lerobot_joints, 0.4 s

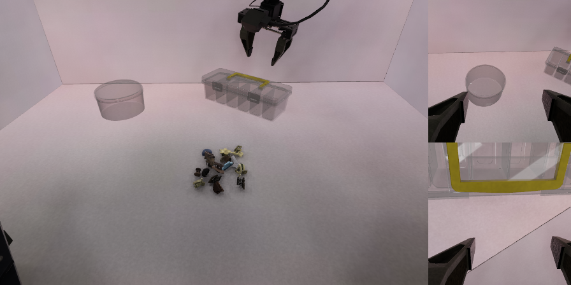R joints 15 58 -55 -1 74 -128, 605 -111 127, 21 6 -98, 54 83 17, 69. L joints -5 -55 61 -5 19 0, 270 268 335, 90 -12 -42, -9 -99 9, 69. Camera -101 11 337, 81 1 -59, 1 -100 -1
{"right_j1.pos": 15.5, "right_j2.pos": 57.6, "right_j3.pos": -55.5, "right_j4.pos": -1.5, "right_j5.pos": 74.1, "right_j6.pos": -128.3, "right_grip.pos": 100, "left_j1.pos": -5.0, "left_j2.pos": -55.2, "left_j3.pos": 60.6, "left_j4.pos": -5.0, "left_j5.pos": 19.2, "left_j6.pos": -0.2, "left_grip.pos": 100}

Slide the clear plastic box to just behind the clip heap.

{"right_j1.pos": 15.1, "right_j2.pos": 58.5, "right_j3.pos": -55.6, "right_j4.pos": -1.3, "right_j5.pos": 73.9, "right_j6.pos": -128.8, "right_grip.pos": 100, "left_j1.pos": -5.0, "left_j2.pos": -55.2, "left_j3.pos": 60.6, "left_j4.pos": -5.0, "left_j5.pos": 19.2, "left_j6.pos": -0.2, "left_grip.pos": 100}
